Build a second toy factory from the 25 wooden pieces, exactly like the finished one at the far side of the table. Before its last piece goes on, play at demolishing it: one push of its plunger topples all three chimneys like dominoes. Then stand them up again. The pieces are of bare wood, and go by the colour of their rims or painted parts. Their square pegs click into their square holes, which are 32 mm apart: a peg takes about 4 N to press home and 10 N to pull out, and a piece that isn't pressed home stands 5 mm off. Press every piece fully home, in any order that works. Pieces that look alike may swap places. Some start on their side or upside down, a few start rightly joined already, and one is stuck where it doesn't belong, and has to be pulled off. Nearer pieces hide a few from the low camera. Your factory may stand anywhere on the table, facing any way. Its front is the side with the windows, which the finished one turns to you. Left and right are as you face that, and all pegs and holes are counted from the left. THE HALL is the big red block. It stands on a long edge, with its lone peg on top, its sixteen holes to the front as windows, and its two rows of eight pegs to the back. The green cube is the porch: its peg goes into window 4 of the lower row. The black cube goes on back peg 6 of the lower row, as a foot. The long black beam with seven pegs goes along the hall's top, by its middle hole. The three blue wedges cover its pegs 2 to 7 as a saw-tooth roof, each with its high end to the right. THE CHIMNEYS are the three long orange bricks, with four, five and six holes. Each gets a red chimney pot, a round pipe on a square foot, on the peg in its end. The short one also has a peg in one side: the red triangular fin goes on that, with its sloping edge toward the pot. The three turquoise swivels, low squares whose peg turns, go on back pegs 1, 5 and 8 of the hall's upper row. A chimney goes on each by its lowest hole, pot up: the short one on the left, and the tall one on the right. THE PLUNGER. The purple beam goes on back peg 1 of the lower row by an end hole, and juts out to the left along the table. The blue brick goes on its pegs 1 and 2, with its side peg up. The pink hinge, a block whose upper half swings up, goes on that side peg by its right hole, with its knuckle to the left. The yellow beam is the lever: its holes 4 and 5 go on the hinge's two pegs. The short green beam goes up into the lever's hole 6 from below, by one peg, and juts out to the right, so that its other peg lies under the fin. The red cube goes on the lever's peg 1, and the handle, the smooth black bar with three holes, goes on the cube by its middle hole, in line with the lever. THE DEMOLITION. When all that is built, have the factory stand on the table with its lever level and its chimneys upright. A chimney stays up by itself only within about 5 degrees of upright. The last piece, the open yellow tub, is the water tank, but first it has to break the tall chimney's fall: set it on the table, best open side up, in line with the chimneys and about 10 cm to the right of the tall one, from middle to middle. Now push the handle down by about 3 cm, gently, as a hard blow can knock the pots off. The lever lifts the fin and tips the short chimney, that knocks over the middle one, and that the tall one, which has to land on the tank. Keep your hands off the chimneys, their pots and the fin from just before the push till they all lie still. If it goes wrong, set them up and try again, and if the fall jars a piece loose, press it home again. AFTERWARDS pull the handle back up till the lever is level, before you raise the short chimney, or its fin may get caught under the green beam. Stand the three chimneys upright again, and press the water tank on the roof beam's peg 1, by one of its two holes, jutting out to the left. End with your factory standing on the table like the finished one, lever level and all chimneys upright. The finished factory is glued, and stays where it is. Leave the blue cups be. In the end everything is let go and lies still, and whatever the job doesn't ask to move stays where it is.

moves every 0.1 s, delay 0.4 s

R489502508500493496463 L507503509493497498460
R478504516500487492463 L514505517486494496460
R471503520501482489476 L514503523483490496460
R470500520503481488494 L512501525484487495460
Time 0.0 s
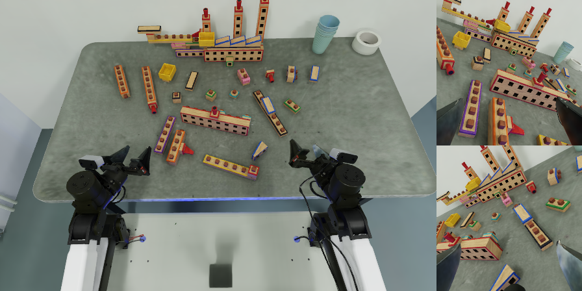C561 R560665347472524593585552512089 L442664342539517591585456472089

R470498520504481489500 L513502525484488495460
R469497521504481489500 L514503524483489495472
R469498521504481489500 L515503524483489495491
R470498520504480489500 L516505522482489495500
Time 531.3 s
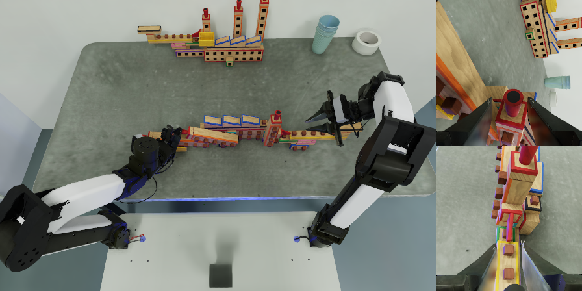C561 R566670364422563508496482598021 L468679364535539585533410528034

L502499501
L501499500501501501467
L501499500501501501467
L501499500501501501481
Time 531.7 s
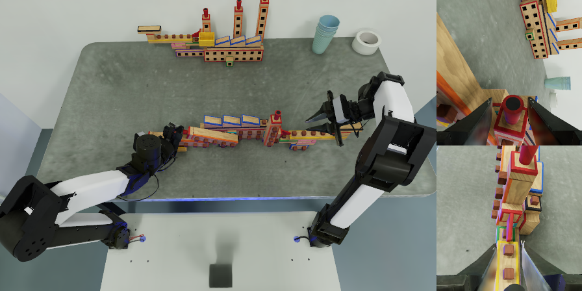C561 R566670364422563508496482598021 L469680366535539585533410527034

L501500500500501501484
L501500500500501500484
L501500500500501500484
hold
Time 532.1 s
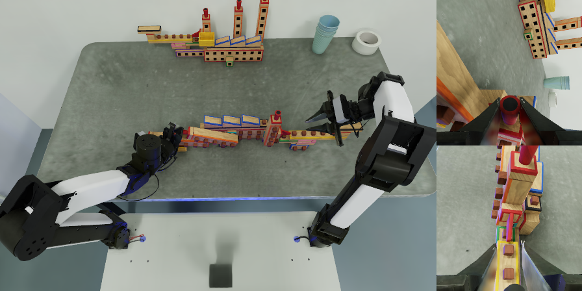C561 R566670364422563508496482598021 L469679366536538585533409526018

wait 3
L502495500500500504490
L505489500500500508490
L508481500500499514490
L511476499500499518490
L514475499499499520490
L516475499499499521490
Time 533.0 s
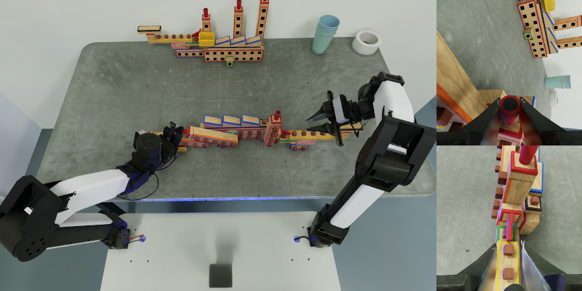C561 R566670364422563508496482598021 L469678367535539585536410526018

L517477499499499521490
L518479499499499520490
L520480499500499520490
L521481498500499520490
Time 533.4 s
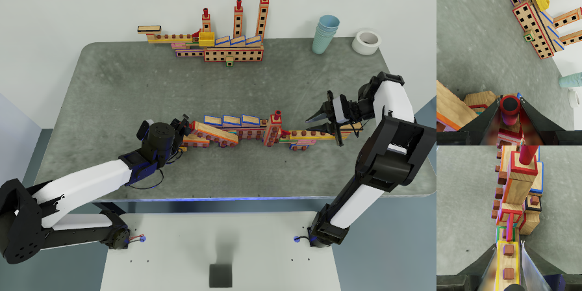C561 R566670364422563508496482598021 L474669367525546585556421526018

L523483498500499520490
L523485499499498520490
L524487499499498520490
L525488499500498520490
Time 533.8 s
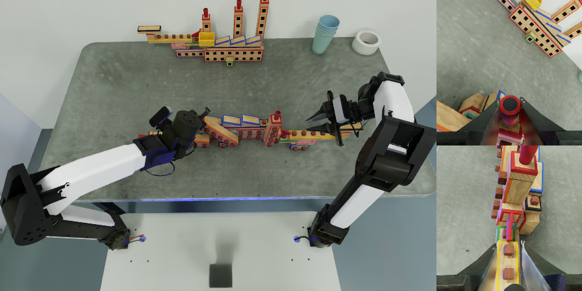C561 R566670364422563508496482598021 L483661367512552585575439527018

L525490498500498520490
L523493498500498518490
L514496499500498513490
L511498499500498511490
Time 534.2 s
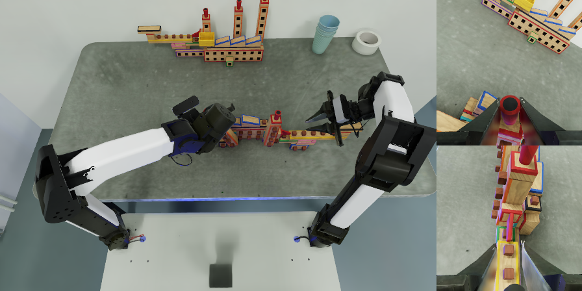C561 R566670364422563508496482598021 L491655368499554584587459527018

L511499499500499510490
L510499499501499510490
L508499499501498508490
L506500499501498507490
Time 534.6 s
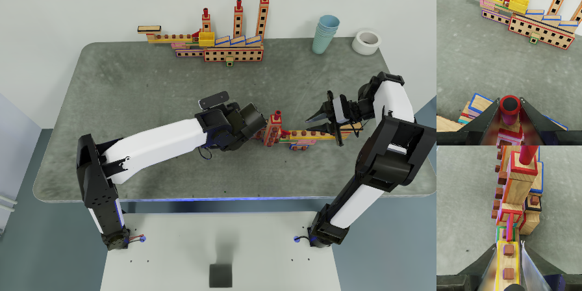C561 R566670364422563508496482598021 L502652368486553584594481527018

L505500499501498506490
L505500500501499506490
L505500500501499506490
L505500500501499506490
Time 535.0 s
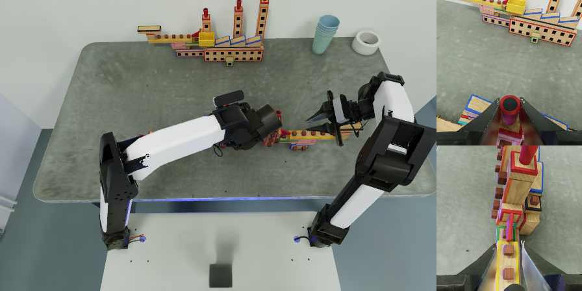C561 R566670364422563508496482598021 L506651368481551584596491527018

L502500500501498504490
L499500499501498502490
L498500499
hold
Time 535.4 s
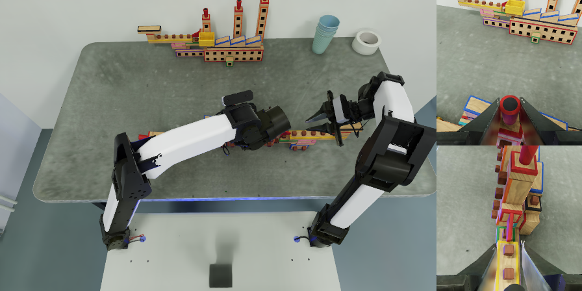C561 R566670364422563508496482598021 L509651368478550584596497527018

hold
L499500500502499501517
L499500501501499501517
L499500501501499501514
